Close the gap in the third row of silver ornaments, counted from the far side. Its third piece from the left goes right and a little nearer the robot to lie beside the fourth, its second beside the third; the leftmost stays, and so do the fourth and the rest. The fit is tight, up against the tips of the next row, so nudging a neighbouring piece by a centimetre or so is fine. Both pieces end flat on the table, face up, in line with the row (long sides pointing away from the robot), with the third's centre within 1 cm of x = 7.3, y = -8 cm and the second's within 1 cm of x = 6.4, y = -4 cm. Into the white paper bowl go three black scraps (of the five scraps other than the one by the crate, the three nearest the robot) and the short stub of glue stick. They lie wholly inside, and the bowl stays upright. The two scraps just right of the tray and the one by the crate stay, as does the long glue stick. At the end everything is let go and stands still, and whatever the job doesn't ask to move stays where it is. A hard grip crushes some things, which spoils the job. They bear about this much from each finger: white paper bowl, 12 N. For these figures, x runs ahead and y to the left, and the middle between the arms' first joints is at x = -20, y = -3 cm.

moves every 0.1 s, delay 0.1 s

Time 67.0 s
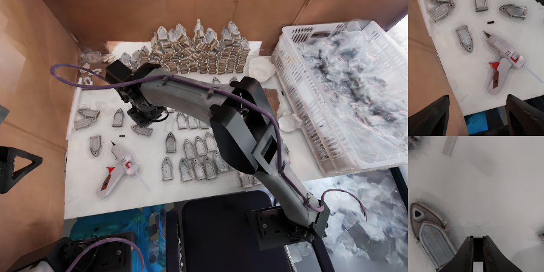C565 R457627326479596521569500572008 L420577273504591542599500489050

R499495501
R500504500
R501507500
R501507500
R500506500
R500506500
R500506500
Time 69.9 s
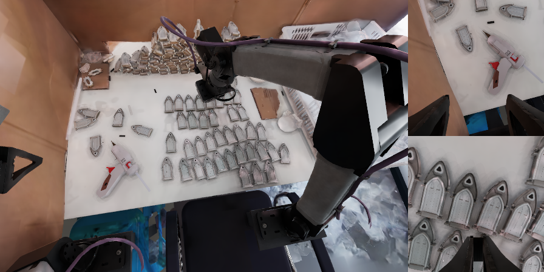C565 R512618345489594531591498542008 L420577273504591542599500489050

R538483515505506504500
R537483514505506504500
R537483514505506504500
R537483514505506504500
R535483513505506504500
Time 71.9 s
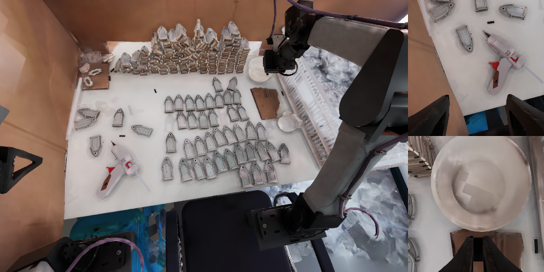C565 R568613376500591542600498505008 L420577273504591542599500489050

R501503514
R502503509
R501502508
R501501507
R500501508
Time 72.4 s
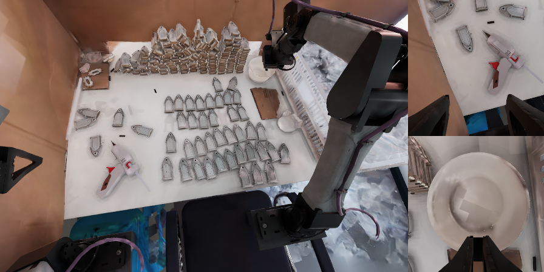C565 R569614382500591542600497505008 L420577273504591542599500489050

R500502507
R501502507
R500501504
R500500501
hold
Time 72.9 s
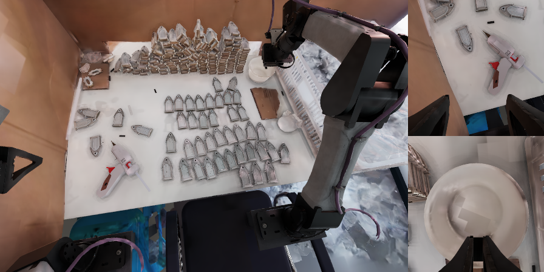C565 R569615385500591542600497505008 L420577273504591542599500489050

hold
hold
hold
hold
hold
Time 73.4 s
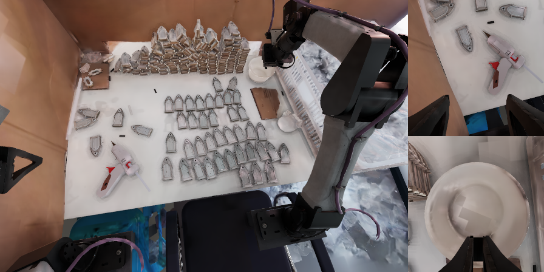C565 R569615385499591541600499506008 L420577273504591542599500489050

hold
hold
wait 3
R499509505
R499518510
R498526515
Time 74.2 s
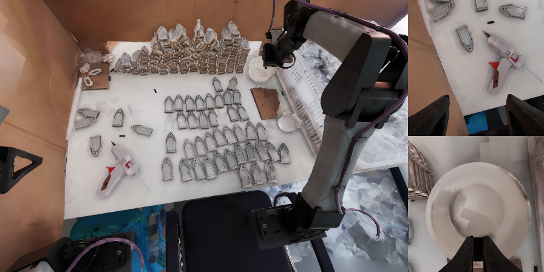C565 R569615385498591541600500506008 L420577273504591542599500489050

R498532518
R497527516
R497519515
R497510513504500500500
R498505512504500500500
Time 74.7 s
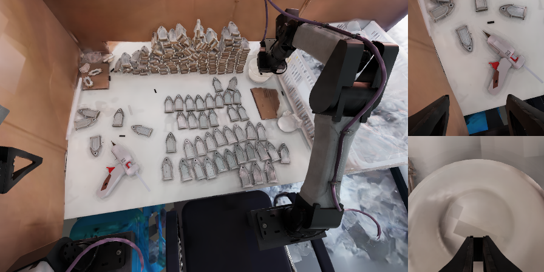C565 R569626388498592539600500506008 L420577273504591542599500489050

R498503509503500500515
R497503507502500500515
R497503506502500500509
R498502505
R498499504
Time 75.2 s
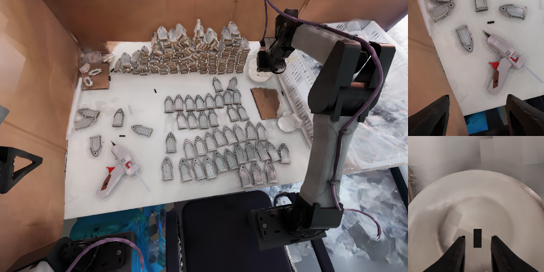C565 R569626390498591540600500506021 L420577273504591542599500489050

R498496502
R499485498
R500474494
R501461490
R501447487
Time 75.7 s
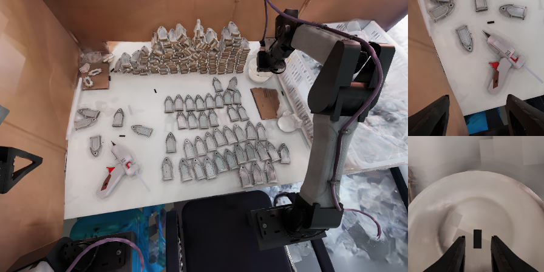C565 R569627390498592540600500506021 L420577273504591542599500489050

R499440479503500500500
R497439473504500500500
R494454461503500500500
R492472453
R491485453
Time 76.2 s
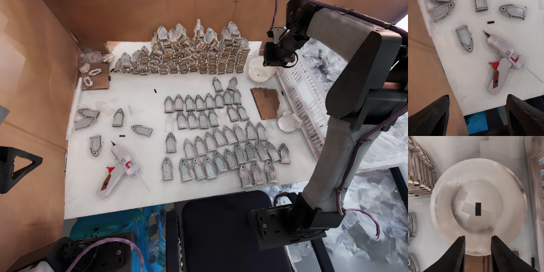C565 R569612380498591540600500506021 L420577273504591542599500489050

R481488463503499500500
R472485472506499500500
R462485483508498500500
R457486490509498501500
R459488495509498501500
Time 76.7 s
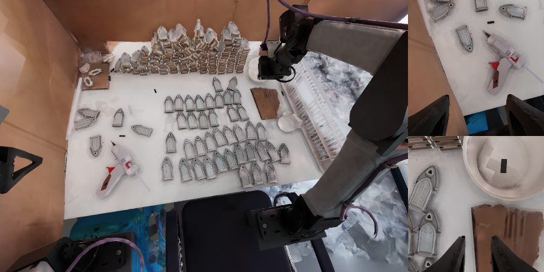C565 R559612365495592538599501511021 L420577273504591542599500489050

R461491496508499501500
R461491498508499501500
R461490499508500501500
R460491499507500501500
R460493498507500500500
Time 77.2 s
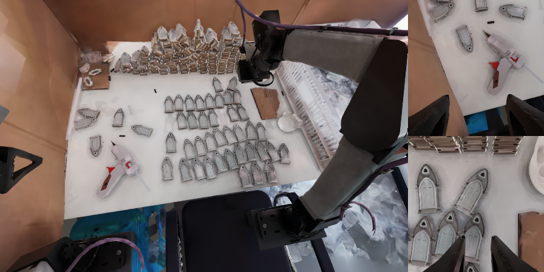C565 R541613363491590543598501518021 L420577273504591542599500489050

R462496498506500500500
R461499498506500500500
R461503498505500500500
R462506499504500500500
R461507499504500500505
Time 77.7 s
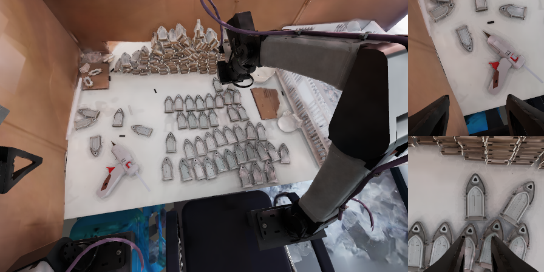C565 R523613362487587547597501524021 L420577273504591542599500489050

R460503502505500501505
R460499503506500501500
R458498504507499501500
R458500503506499501500
R459501503506499501500
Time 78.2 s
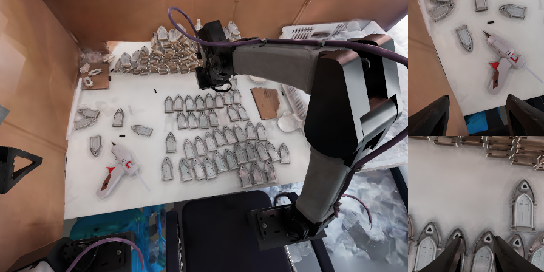C565 R506616360484586549595501530026 L420577273504591542599500489050

R459502502506500501500
R459501502506500501500
R459501502505500501500
R458501502505500501500
R459501502505500501500
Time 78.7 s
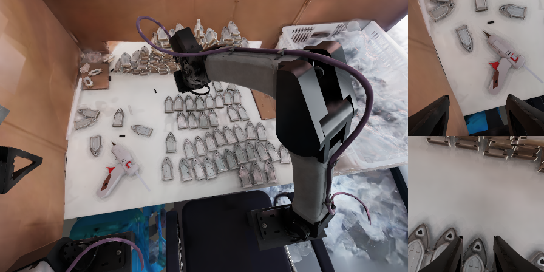C565 R488619360479583552593501536026 L420577273504591542599500489050

R461503500505499501500
R462505498504499500500
R465506499504500500500
R469505500504500500500
R476505498503501499500
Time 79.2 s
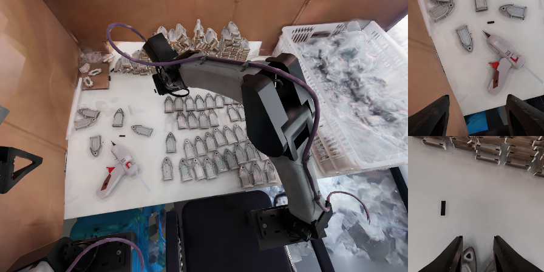C565 R471621359474580554591501542026 L420577273504591542599500489050

R487503499
R491503499501502499500
R492504499
R492505499501502499500
R491506498
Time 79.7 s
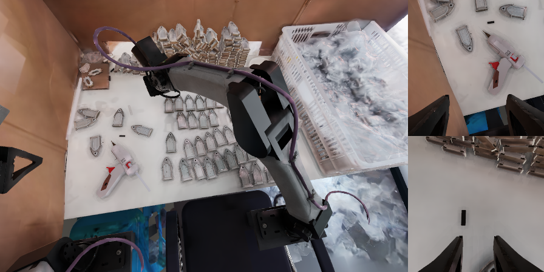C565 R464622359473579555590501543026 L420577273504591542599500489050

R492506496
R492504497501502498500
R493503498
R494503498502502498500
R497503498
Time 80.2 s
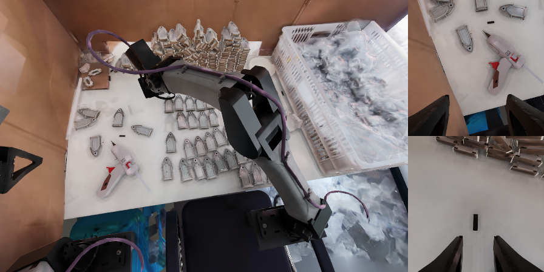C565 R459623359472578556590500544026 L420577273504591542599500489050

R500503498
R501503499
R501502500
R501502500
hold
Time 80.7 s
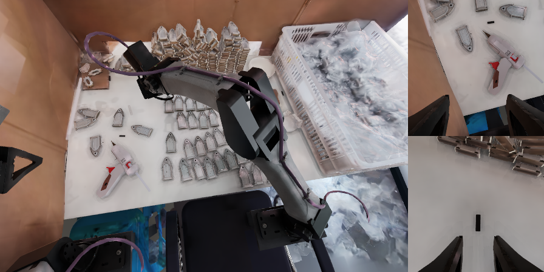C565 R459624359473578556590499544026 L420577273504591542599500489050

hold
hold
hold
hold
hold
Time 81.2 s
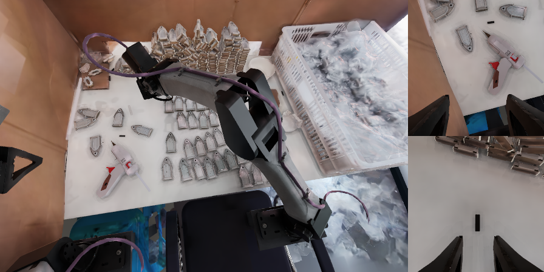C565 R459624359475578557591498542026 L420577273504591542599500489050

hold
R498508507
R495516515
R495522516
R499526511
R503521504
R503513504
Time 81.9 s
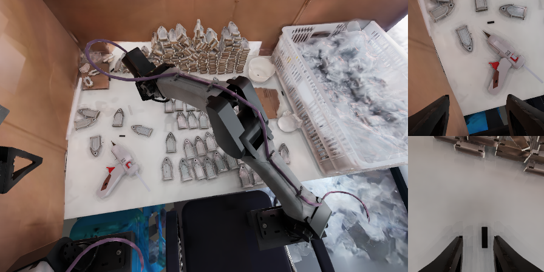C565 R456631361475578557591498542026 L420577273504591542599500489050

R502505505
R502504506
R502505505
R502507505
R503508505
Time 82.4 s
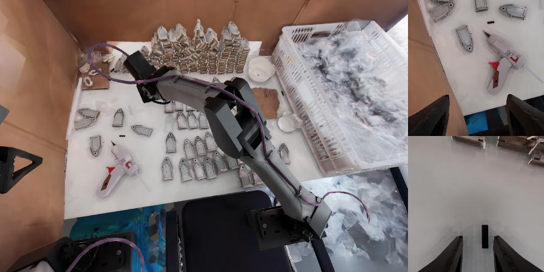C565 R456633361475578557591498542026 L420577273504591542599500489050

R503509504
R504509504
R504508503
R504507503
R504507503
R504507503
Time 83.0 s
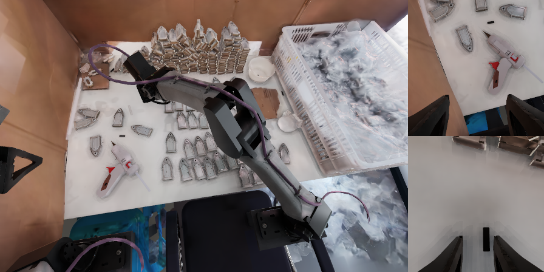C565 R456633362475578558591498542026 L420577273504591542599500489050

R504507503
R503506501499499500495
R503507499498499499495
R503507497498499499492
R503506497498499498492
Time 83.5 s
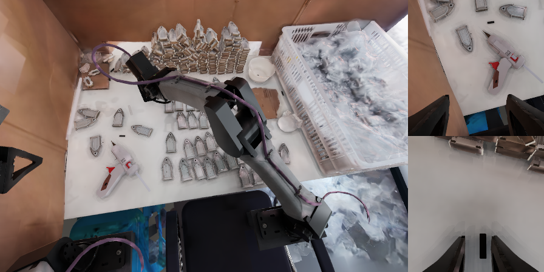C565 R456634363473577558590500543021 L420577273504591542599500489050

R504507497498500498492
R505506497498500497493
R505501497498500497494
R505497498498500497495
R507489496498501497495
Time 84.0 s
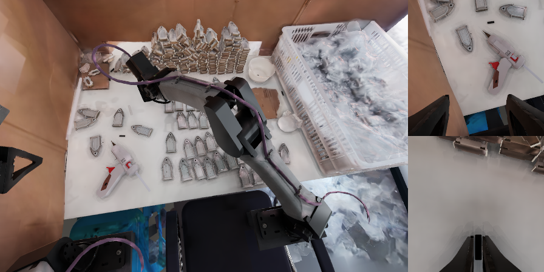C565 R455634363471576558590501544006 L420577273504591542599500489050

R507480493
R509469489
R511459484
R508459487500501499506
R501461493
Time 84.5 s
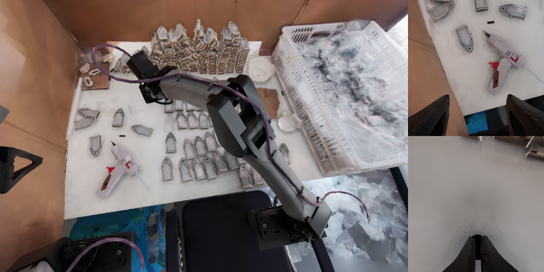C565 R459633360476581554590498544004 L420577273504591542599500489050

R494461500505501505500
R491460503506501506500
R491460504506501506500
R490460504506501506500
R490462506506501506500
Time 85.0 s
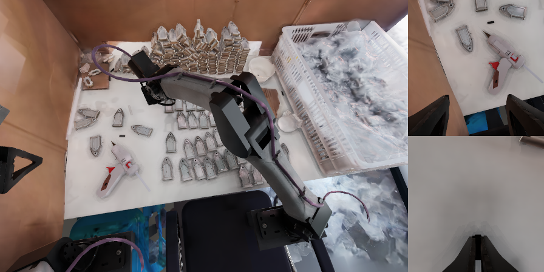C565 R461633358478582552590496544004 L420577273504591542599500489050

R491467507506501506500
R493479505504501504500
R494490503502501503500
R495498502
R496501500
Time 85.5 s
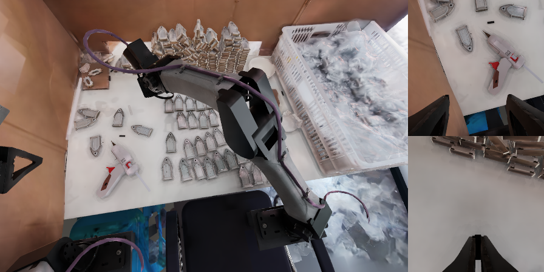C565 R460623360475579557591498542004 L420577273504591542599500489050

R497503499
R498504499
R499504500
R500504501
R500504501
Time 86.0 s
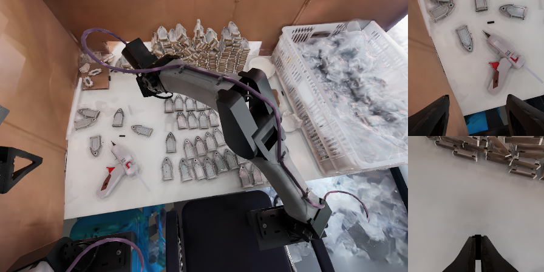C565 R459623359474578557591499542004 L420577273504591542599500489050

R500504500
R500504500
R500505500
R515499501499501499500
R528494501498502499500
R540489500497503499500
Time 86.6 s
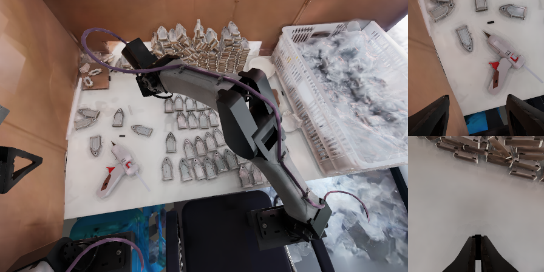C565 R460623359475578557591499542004 L420577273504591542599500489050

R546478503498504500500
R547468508500504502500
R544469507500503502500
R544478503499502501500
R544486500497502500500
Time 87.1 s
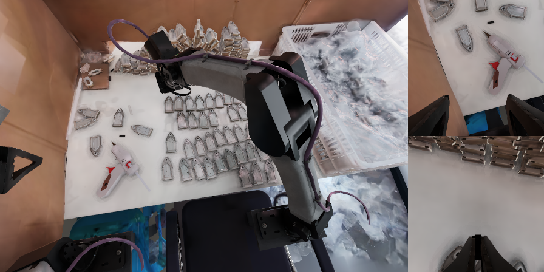C565 R477619361480581556594499535004 L420577273504591542599500489050

R546491498496502500500
R546492499496502500500
R547490499497502500500
R545489499498502500500
R545490498498501500500
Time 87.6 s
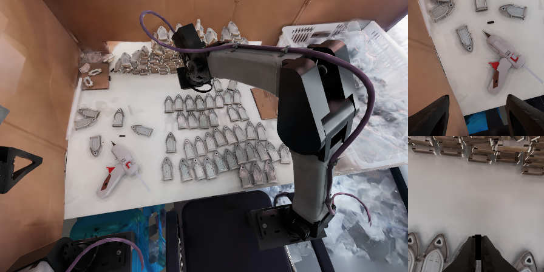C565 R497617362485583553596500528004 L420577273504591542599500489050

R545490498497501500500
R545492498497501500500
R546492497497501500500
R547494495496501499500
R545494494496501499500
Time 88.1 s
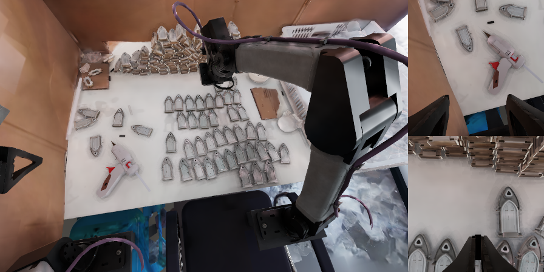C565 R513615364488585552597500522004 L420577273504591542599500489050

R545494494496501499500
R546496491495501499500
R546497490494501499500
R547497490493501499500
R547498489493501499500
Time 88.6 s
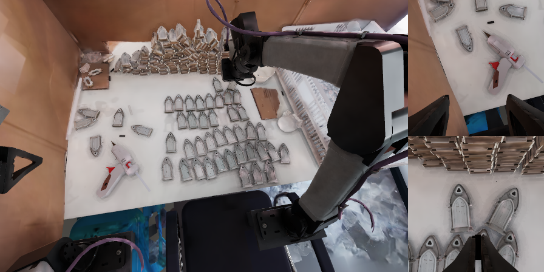C565 R533613367493586551599500515004 L420577273504591542599500489050

R546498488493500499500
R545498487493500499500
R544498487493500499500
R543498487493500500500
R542498490493500500500
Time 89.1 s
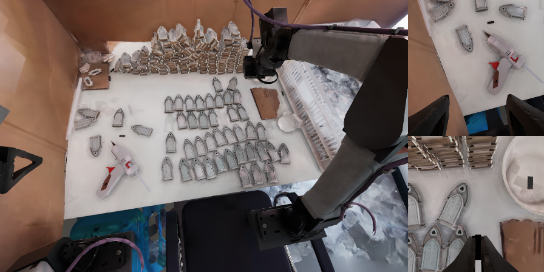C565 R551612368497588548600499509004 L420577273504591542599500489050

R541496494494501500500
R537495505495500500500
R533499513495499500500
R523510519494498501500
R513521516492497501500
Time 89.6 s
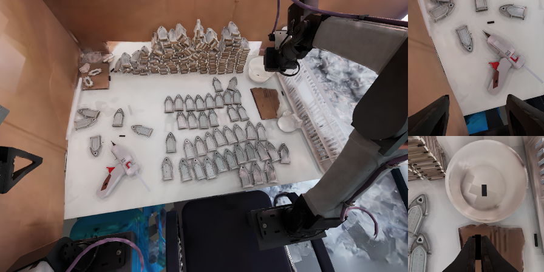C565 R567607374500587548600498503004 L420577273504591542599500489050

R505524511491496501500
R502520507492496501500
R503515504493497502500
R504513502494497502500
R504514497494498502500
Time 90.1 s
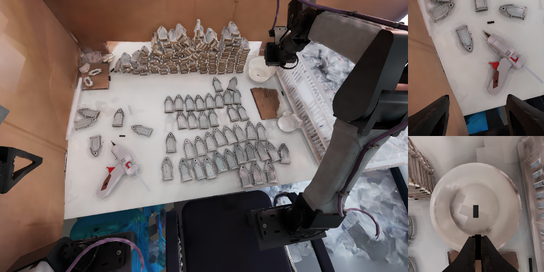C565 R570610383500588547600498504004 L420577273504591542599500489050

R503515496493498501500
R501516496493498501500
R501515499494498501500
R502515498494498501500
R502515498494498501500
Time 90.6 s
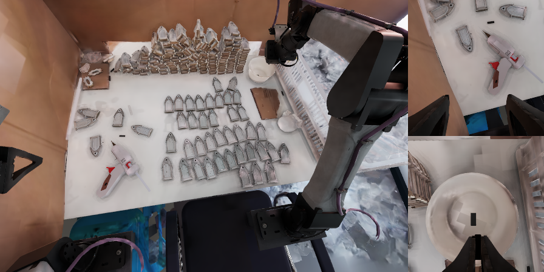C565 R571611386500588547600498504004 L420577273504591542599500489050

R502514496494498501500
R502514493494498501500
R502514491494498501500
R502514491494498501500
R502514491494498501500
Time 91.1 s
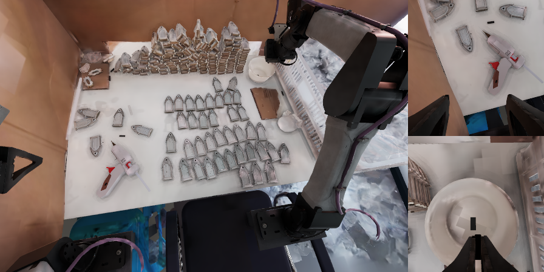C565 R571611387500588547600498505004 L420577273504591542599500489050

R502514491494498501500
R502512492495498501500
R500508494496499501500
R499503497
R498501499
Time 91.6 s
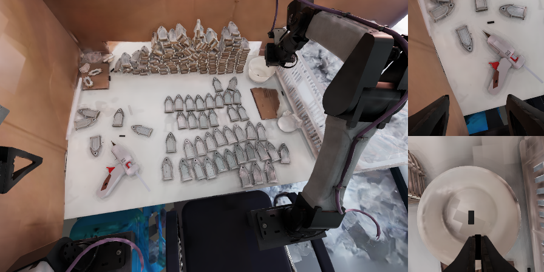C565 R571615385498591542600499506004 L420577273504591542599500489050

hold
hold
hold
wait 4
R499509505
R499519510
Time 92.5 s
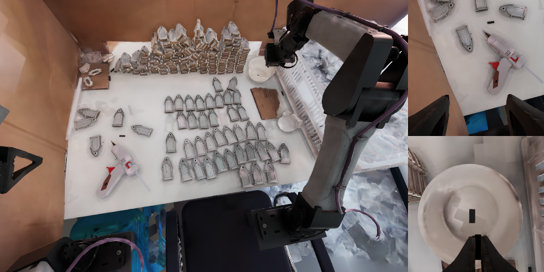C565 R571615385498591542600499506004 L420577273504591542599500489050

R499527514
R499529516
R499521515
R499512515504500500500
R499504513504500500500
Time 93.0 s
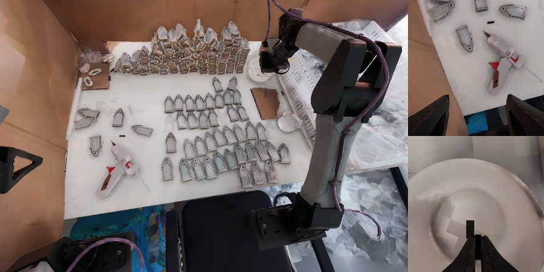C565 R571627388498592538600500506004 L420577273504591542599500489050

R499502512504500500500
R499500510504500500518
R499500506503500500518
R499498505502500500511
R499498504
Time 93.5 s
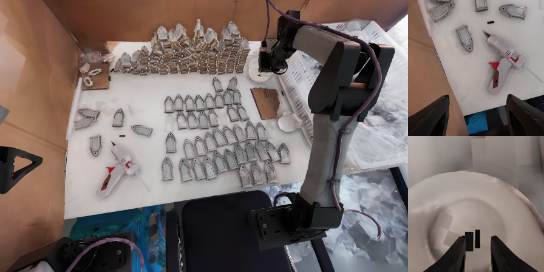C565 R571628391498592540600500506021 L420577273504591542599500489050

R499495503
R499493500
R499483496
R500472493
R500458489
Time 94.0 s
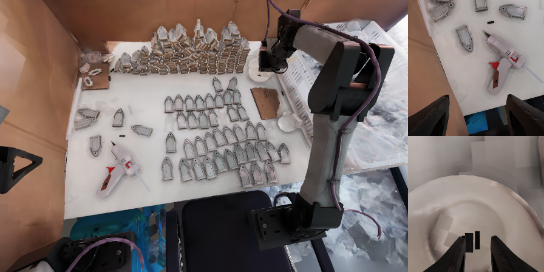C565 R571627391498592540600500506021 L420577273504591542599500489050

R501444488
R499437481505500500500
R498438475506500500500
R494453463505500500500
R492470458503500500500
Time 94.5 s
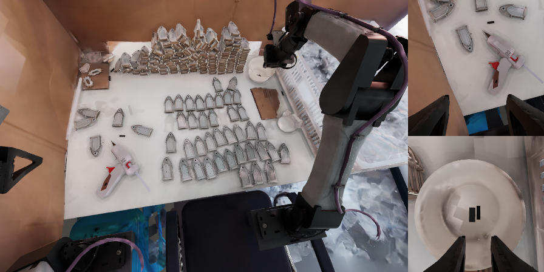C565 R571615383498592539600500506021 L420577273504591542599500489050

R490482458
R482485466505500500500
R475483472507500500500
R466482480509499500500
R461483486510499501500
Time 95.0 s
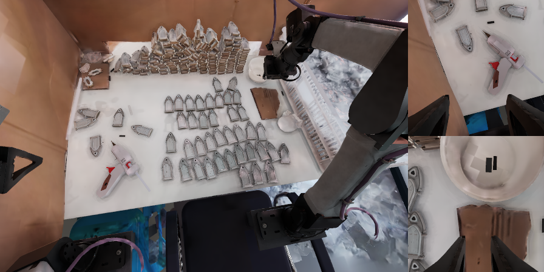C565 R565613365496593536600501509021 L420577273504591542599500489050

R462486490510499501500
R462488492509500501500
R462489494509501500500
R462489495509501500500
R461489494509501501500
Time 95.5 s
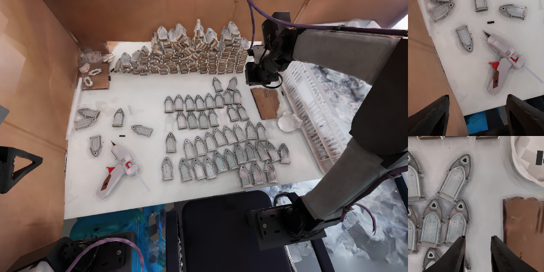C565 R546614359493591540599501516021 L420577273504591542599500489050

R462488493509501501500
R463488494509501501500
R462487494509501501500
R462488494509502501500
R464489493508502502500
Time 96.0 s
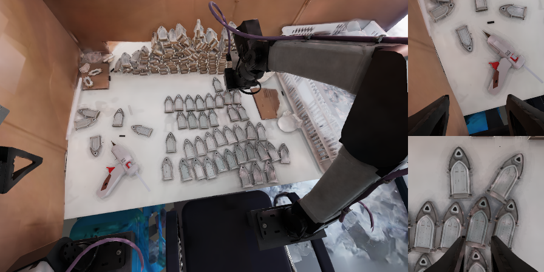C565 R528615355490590543598500521021 L420577273504591542599500489050

R464492493507502502500
R463494493507502501500
R464496493507502501500
R462499493506501501505
R462502495506501501505
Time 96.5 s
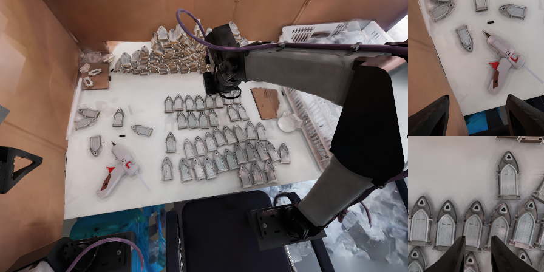C565 R513614351487588547597501525022 L420577273504591542599500489050

R462501497506502501500
R460499498507502501500
R459496498507502502500
R460496498507501502500
R461497497507501502500
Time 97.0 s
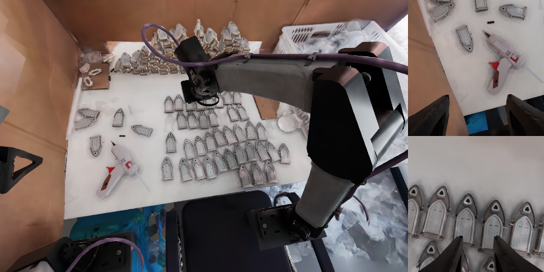C565 R496617346485586548596500529026 L420577273504591542599500489050

R460498497507501502500
R460498497506502502500
R459498497506502502500
R460498496506501502500
R463500495505501501500
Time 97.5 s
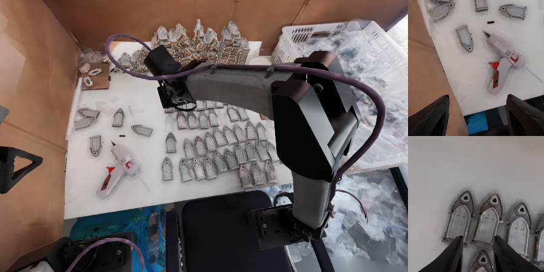C565 R478618343481584551594501534026 L420577273504591542599500489050

R464501493505501500500
R463502493505501500500
R464502492505501499500
R464503492504501499500
R465504492504501499500
